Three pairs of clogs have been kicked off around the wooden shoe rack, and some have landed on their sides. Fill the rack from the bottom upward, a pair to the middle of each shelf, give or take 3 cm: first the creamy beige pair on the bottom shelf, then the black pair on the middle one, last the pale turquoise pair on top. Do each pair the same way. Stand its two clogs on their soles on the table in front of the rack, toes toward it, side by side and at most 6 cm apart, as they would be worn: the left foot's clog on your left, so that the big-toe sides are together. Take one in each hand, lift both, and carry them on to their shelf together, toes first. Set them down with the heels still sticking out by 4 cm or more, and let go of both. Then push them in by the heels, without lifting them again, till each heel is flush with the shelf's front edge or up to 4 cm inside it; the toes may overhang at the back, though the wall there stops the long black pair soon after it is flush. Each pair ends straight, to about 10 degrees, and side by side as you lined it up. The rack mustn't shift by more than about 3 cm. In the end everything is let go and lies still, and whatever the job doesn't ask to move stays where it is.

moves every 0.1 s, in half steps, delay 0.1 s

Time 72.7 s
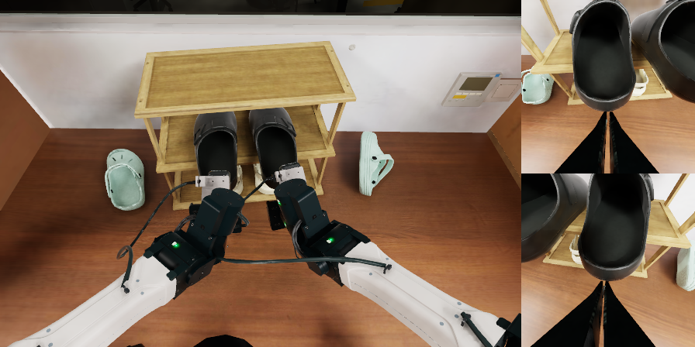C553 R508644347482555581597498523002 L474644344501553585600498500003

R487464598511500506500 L493480593503504503500
R487468598509500505500 L493480593
R490468594509500505500 L490482590
R491470592509500505500 L488482586504502500500
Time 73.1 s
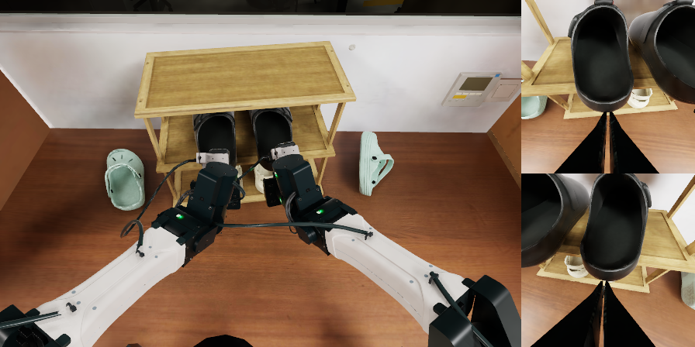C553 R506642361482554582597499523002 L473643357502552585600497500003

R497474576507500506500 L484486573
R503478565506500504500 L481488561
R503480545506500504500 L486490541
R501480532505500502500 L490488531
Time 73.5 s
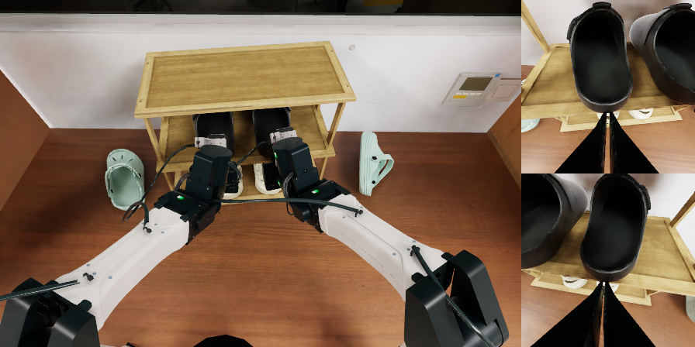C553 R506641370481553583597499523002 L472642366503552585600496499003

R500482524505502502500 L493488523
R502480523505502502500 L492488521
R506482517505502502500 L489488518
R508484512 L486488513
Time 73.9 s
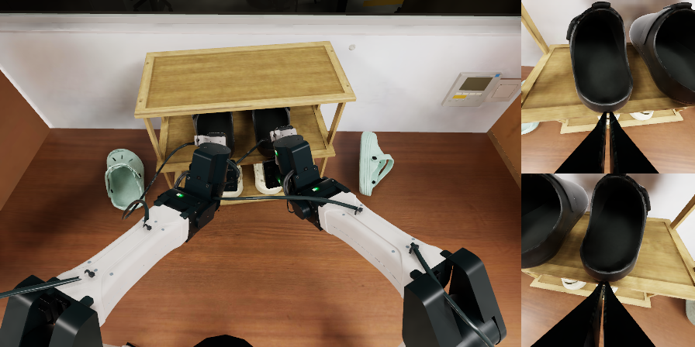C553 R506641370480553583597499524002 L472642366503552585600497498003

R505486502 L492490501
R505486496 L498492495
R505486496 L498492495
R505486496 L496492495
R505486496 L491492495
R505486496 L491492495
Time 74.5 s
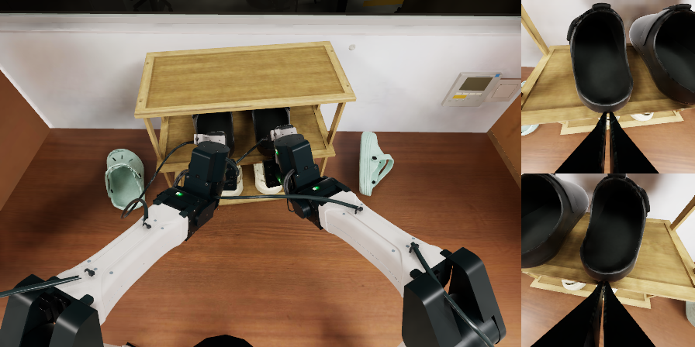C553 R506641371480552583597499524002 L471642367503552585600497498003

R503488497 L492492497
R504494498 L491492495
L491492495
R503504501 L494494496
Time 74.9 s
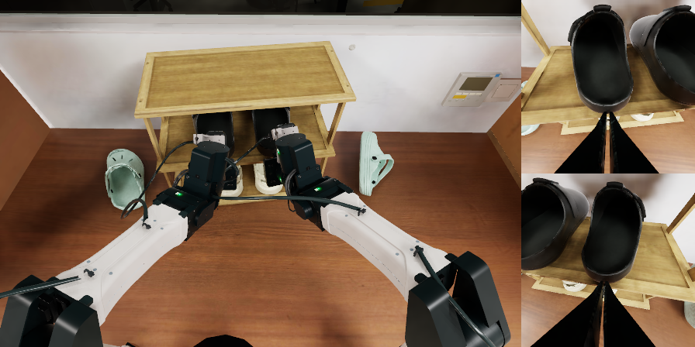C553 R506639370480551584597500524002 L471641367503551586600497499003

L497502497
L499506498
L499506498
L500504500
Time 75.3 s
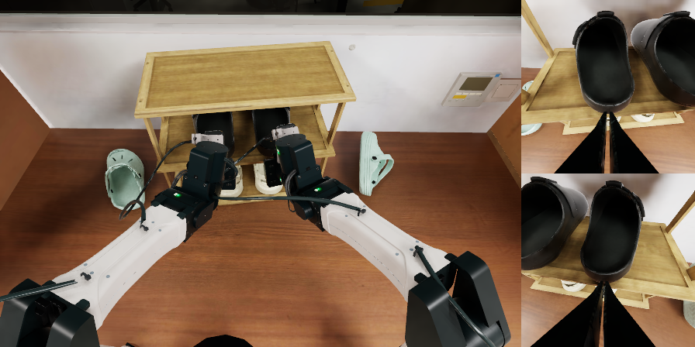C553 R507639370481551584597499523002 L470641366502550586600497499003

L500504500
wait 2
R509498465501500502540 L500500467500500500540
R519492430501500502540 L499496435500500500540
R533494428495502504519 L490500428498498501519
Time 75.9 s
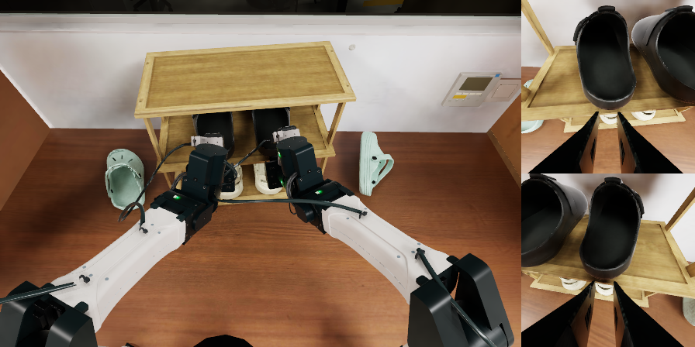C553 R508640367481551584597499523033 L470642364502552586600498499032

R533492446493502508500 L481502443497494499500
R563526478480504513500 L447528469492486497500
R590558499469502518500 L418550484485482496500
R624570521461506531500 L381558494483474492500
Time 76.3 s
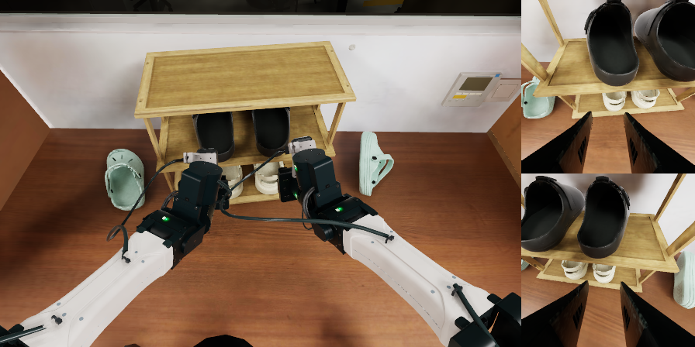C553 R517639360482554582598503520042 L465643354499553585600499502042

R631570529460504542500 L358558496483472488500
R631572533458502554500 L355560495485472485500
R626580537458500563500 L361560494485474485500
R623560545467500572500 L375560519485480485500
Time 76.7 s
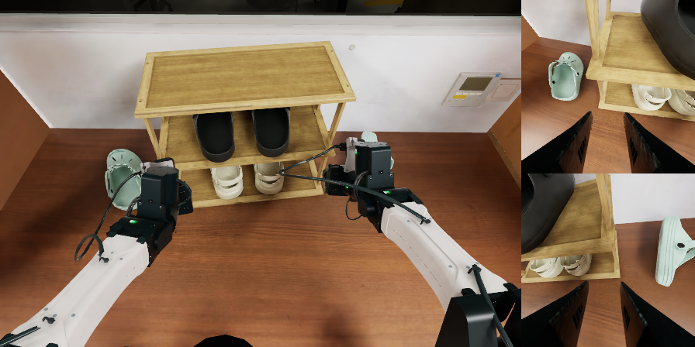C553 R543650365482565574598520506042 L442652353485561578598497521042

R622540552478502578500 L384562545485484487500
R618526548488502580500 L394568576485494487500
R614520539495500581500 L399550602492500488500
R589510528499498575500 L420534606500506489500
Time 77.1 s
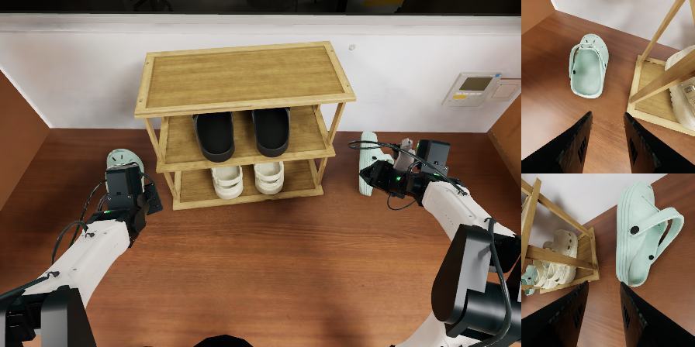C553 R572663373467569565585551490042 L419665356477570568593494537042

R570502519504496568500 L441534599503512492500
R529492520508492551500 L468526576504514494500
R506486524509492540500 L481516561507512497500
R491484519508492527500 L492502541507508497500
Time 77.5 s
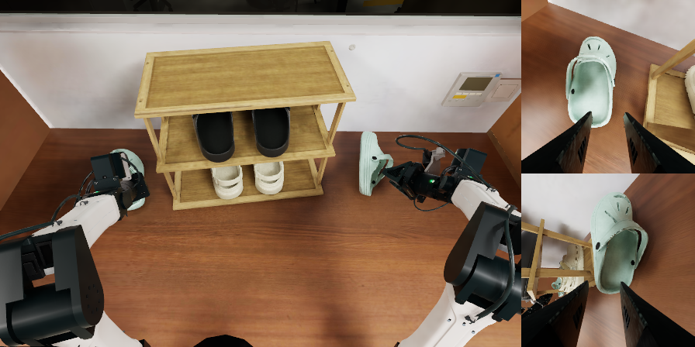C553 R589668376449556566564576485042 L406673371480572567593491537042

R492486517506492519500 L494496531505506498500
R494490511504494514500 L495496522504504498500
R497494512504494509500 L494496520
R498496510501496508500 L493498519
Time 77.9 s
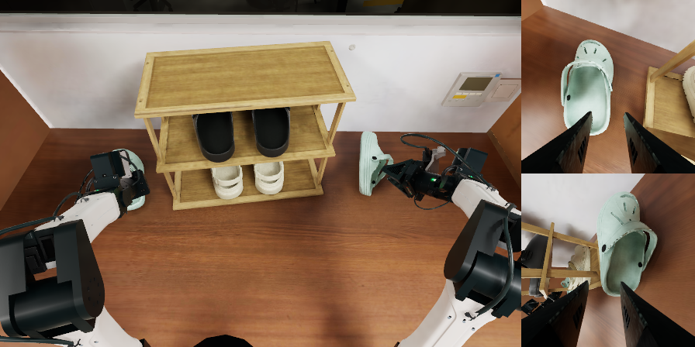C553 R588666377445551566559580487042 L406673373482571568593490535042

R500498509503496507500 L493500519
R498500505501496506500 L496500515
L498500510
L501498506
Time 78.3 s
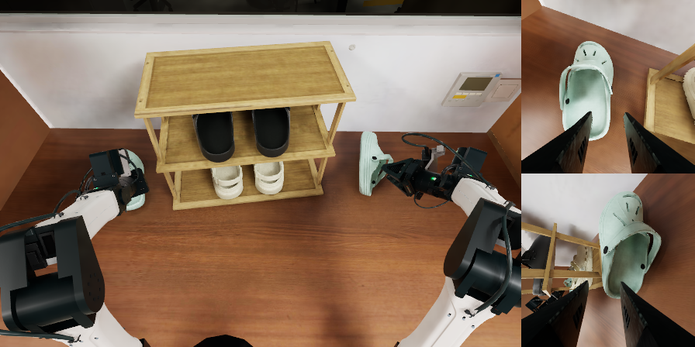C553 R588666378442549566556582489042 L405673375483570569593490534042

L499498503
hold
hold
hold
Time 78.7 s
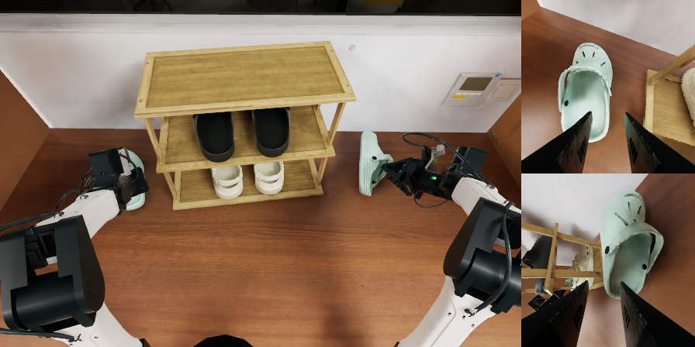C553 R587666378441548565556582489042 L405673375483570569594489533042

hold
R492514512 L498532505497498499500
R483526525499500503500 L497564508495498498500
R474532534 L495578513492496497500
R464532536495500504500 L493572514495496498500
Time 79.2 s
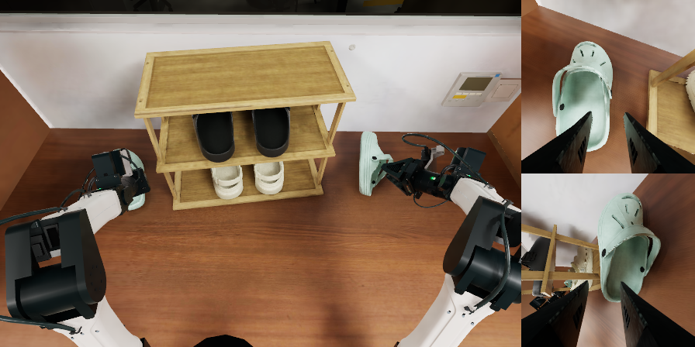C553 R588667379442547566556582490042 L405676377483569570594489533042

R458524539 L492550521
R463520539 L488534527503496501500
R468516536500502500500 L490522526
R470514531 L491516519504496500500
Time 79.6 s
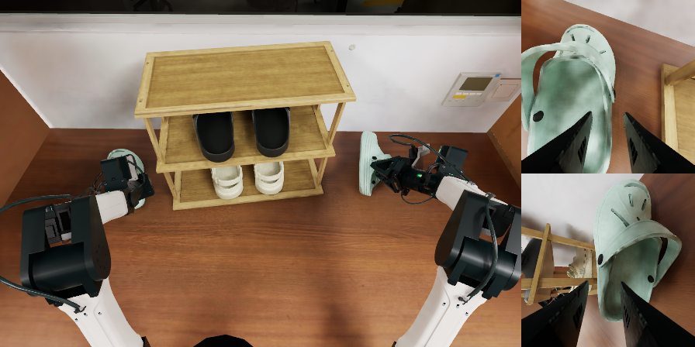C553 R582672385440546565554584490042 L404687381483570569594489534042

R479508521 L495508509
R486504513 L496504502
R492500510 L497502499
R493502510
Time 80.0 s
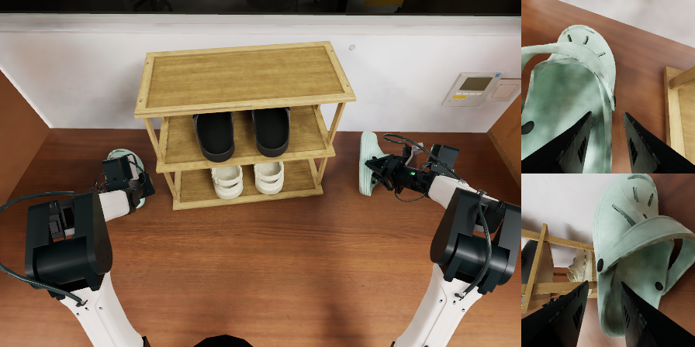C553 R580673388439546565553584489042 L403688383483569570594489534042

R493502510
R494502505
R495502504
hold
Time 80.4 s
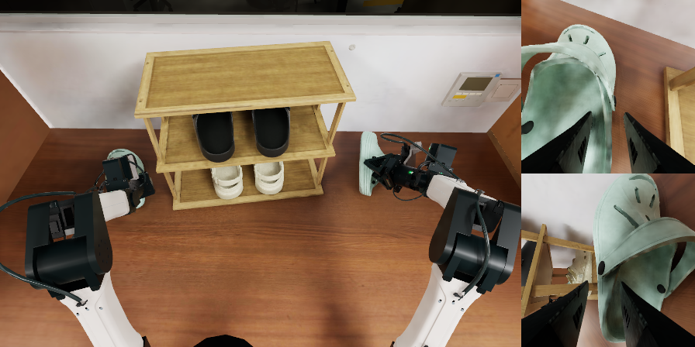C553 R579673389440546565553584489042 L403688383483569570593488534042

hold
hold
hold
R500500500502500499460 L500500500498500501460
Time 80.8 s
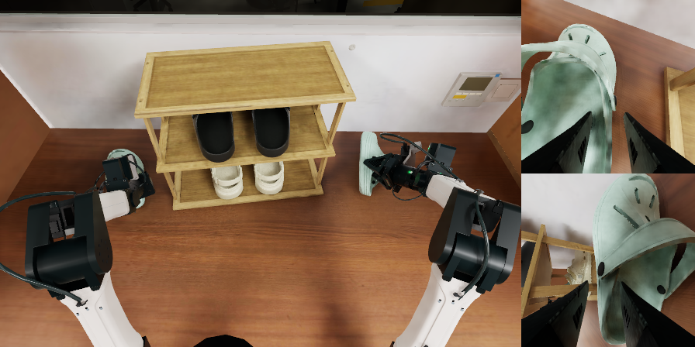C553 R579674389441547566554584489042 L403688383483569570593488535042

R500500500502500499460 L500500500498500501460
R499500498500500500483 L500500500498500501483
R498498496 L501502497498500501495
R498498496 L501502497498500501495
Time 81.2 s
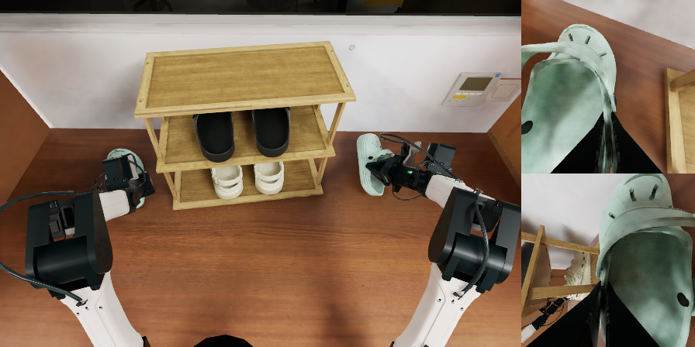C553 R579674389442547566554583489005 L403688383483569570593488535006

R498496496 L501502497498500501495
R500458500504498498496 L500460504503500501495
R502420504507498497496 L498418510508500503495
R500414500505498498496 L499416503505500502495
R498414496506498499496 L501420497504500500495
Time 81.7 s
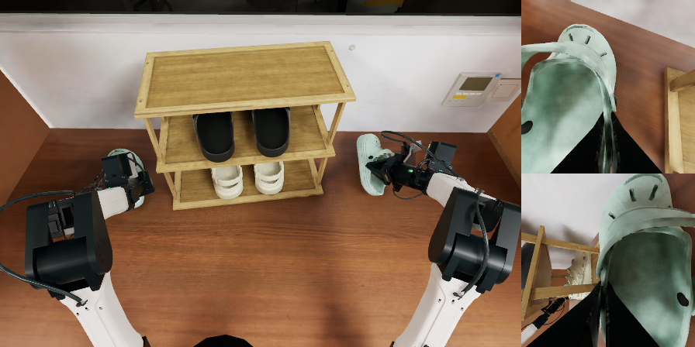C553 R579673389441548565554583487005 L403688383483571568593488535006

R500422500510498498496 L500426504510500502495
R500432504512498497496 L499432512512500503495
R500440504512498497496 L499440512514500502495
R502442504512498497496 L500442511514500502495
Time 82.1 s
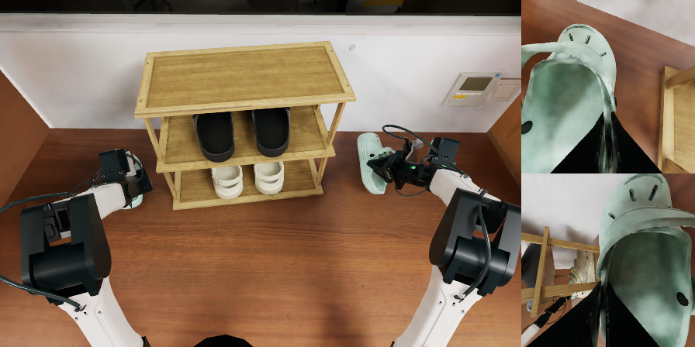C553 R579670388441549564553584485005 L403685382483574565593489536006

R502442504512498497496 L500444511514500502495
R500442504512498497496 L500442511514502502495
R500448504512498497496 L500450509512502503495
R501464502510498498496 L501468506508502503495
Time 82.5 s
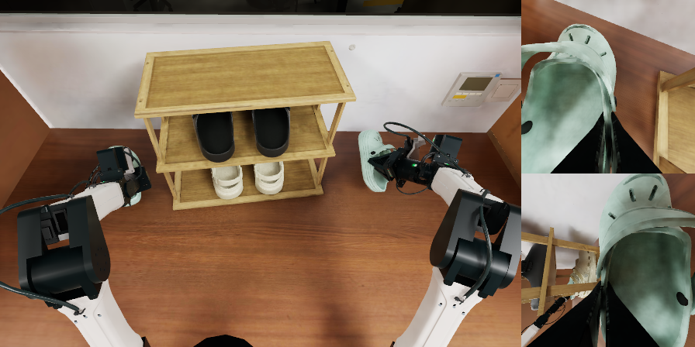C553 R579666388441548565553584487005 L403680382483572568593489536006

R500488500 L502490504
R500504500
R500508500
R502508499
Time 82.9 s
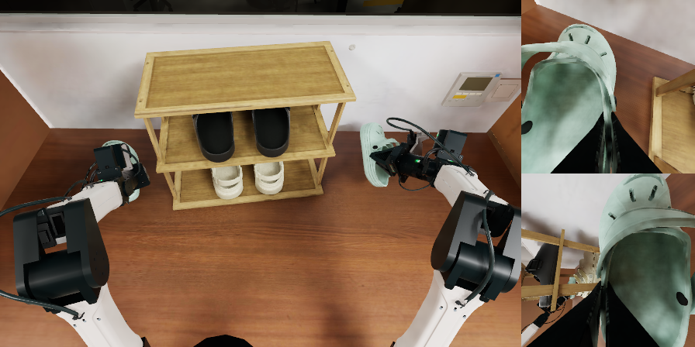C553 R579661389441546566554584490005 L403677383482570570593488536006

R502508499
R502508499
R500508500
R500508500
R500508500
R500508500
R500508500
R500508500 L506458484501498497496
R500508500 L511414466502498495495
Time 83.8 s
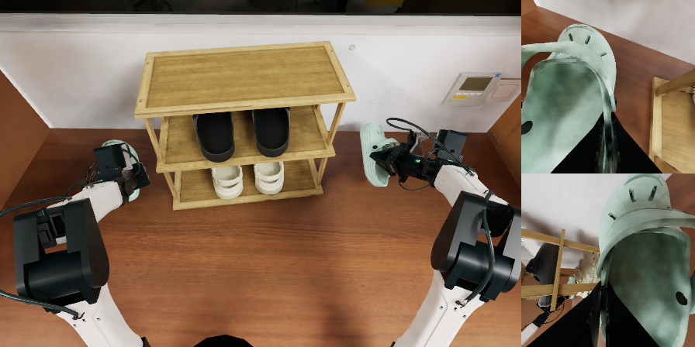C553 R579661389441546566554583490005 L403677383482569570593489535006

R500508500 L529402428491496484496
R500508500 L542406404482494475495
R500508500 L561438383468492468495
R500508500 L574462377461490463495
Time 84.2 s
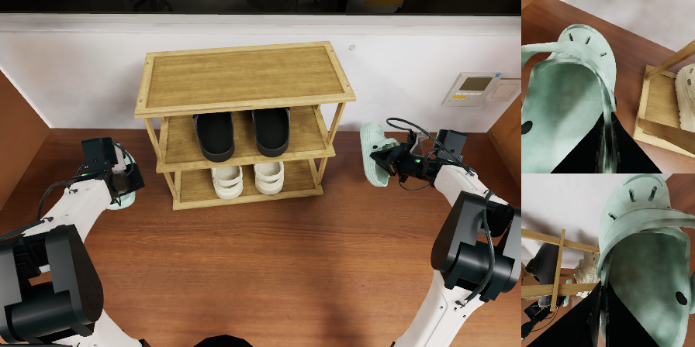C553 R579661389441546566554583491005 L407666368487580559592487538006

R500508500 L592474373456490465495
R499508498 L612476377457492469496
R499506498 L627482383460494479495
R499506498 L633490386461496487496
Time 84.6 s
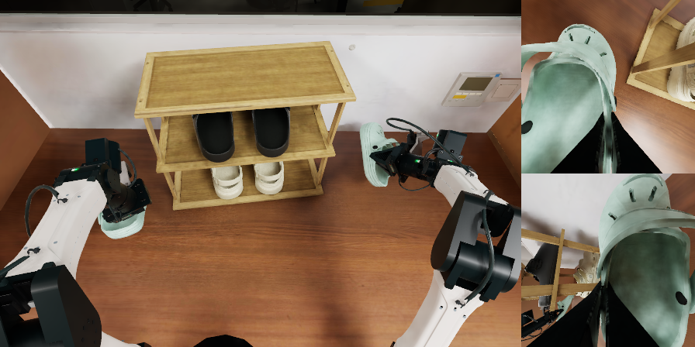C553 R579662389441546566554583490005 L422663344500595532588485544006

R499506498 L637506395470500501496
R499506498 L636524397474504511495
R499504498 L635544404486508522495
L628558414495508528496
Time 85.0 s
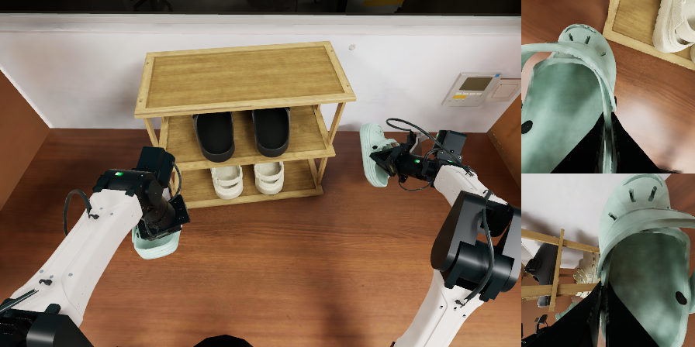C553 R579662389441546566554583490005 L449662329504598519593490536006

L631562439513510529496
L635560463529510526496
L640560485538506522495
L639568497542502521495
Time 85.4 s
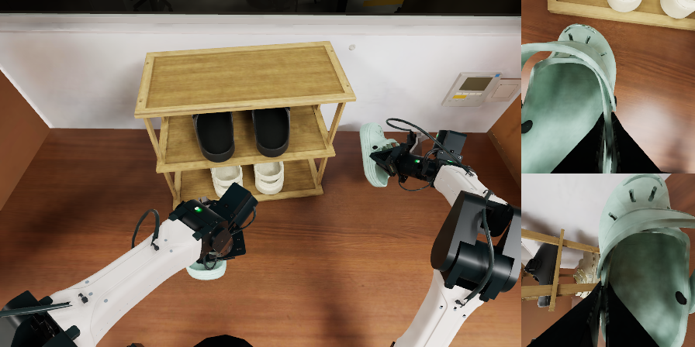C553 R579662389441546566554583490005 L479668320501595530598494518006

L633570513545498517496
L630560525550494513495
L615550536550490508496
L602542537549488506495
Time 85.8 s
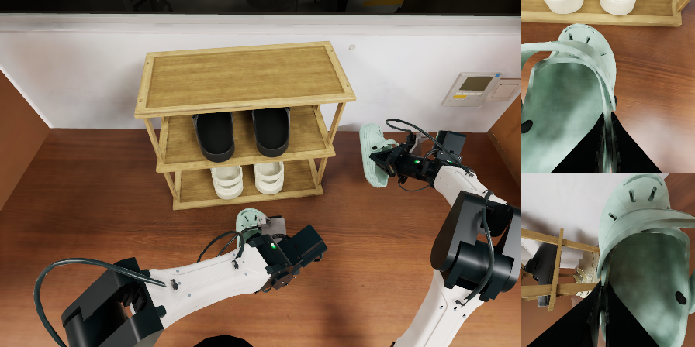C553 R579662389441546566554584490005 L508678321503586551599492508006

L562544531541486508496
L537546525534486507496
L513540520525488506496
L505532515519490503496
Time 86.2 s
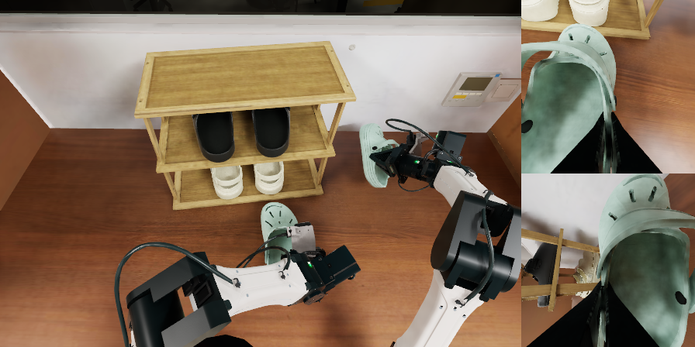C553 R579662389441546566554584490005 L522684325504576565599488508006

L496522511513492505496
L488520503509494509496
L482524499505494511495
L483524497503496512495
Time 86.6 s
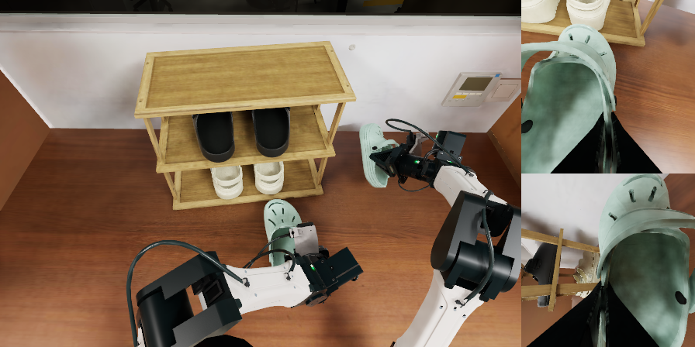C553 R579662389441546566554584490005 L524685327505571570598484510006

L483524497503496512495
L483524497503496512495
L486520498502496510496
L488514497501496506495
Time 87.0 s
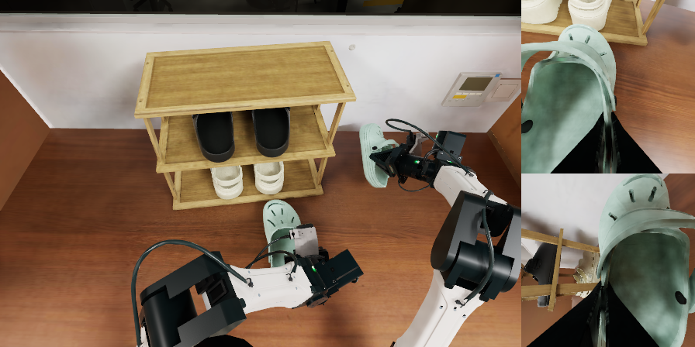C553 R579662389441546566554584490005 L524686327502570571598486510006

L490508498
L492504497
L495504498
L497504497
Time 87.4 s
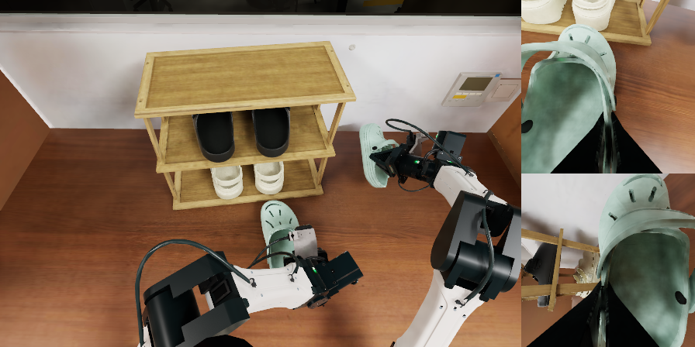C553 R579662389441546566554584490005 L523687327500570572598487512006

L497504499
L499504498
L499504498
hold
hold
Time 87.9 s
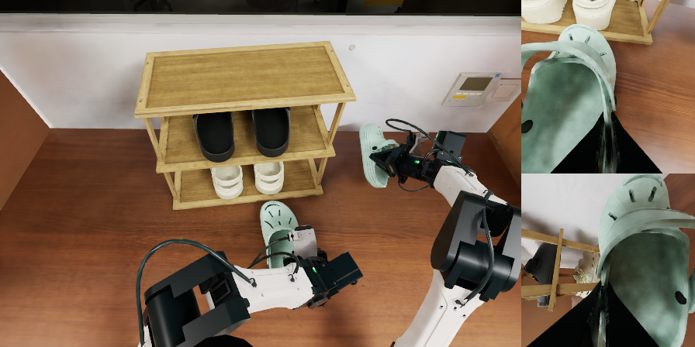C553 R579662389441546566554584490005 L522687327500570571599488512006

hold
L499500498500502500538
L499500498500502500538
L499500498500502500523
R499498498
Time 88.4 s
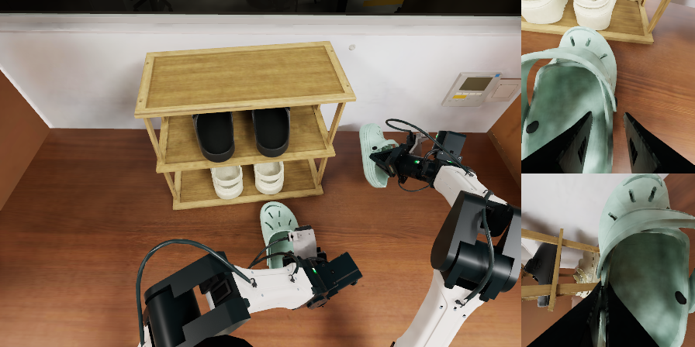C553 R579662389441546566554584490005 L522688327499570571599489512042

L507470481500502496500
L510442465501502493500
R480464465491508495496 L500424456502500490500
R459432433484514490496 L493406459504496485500
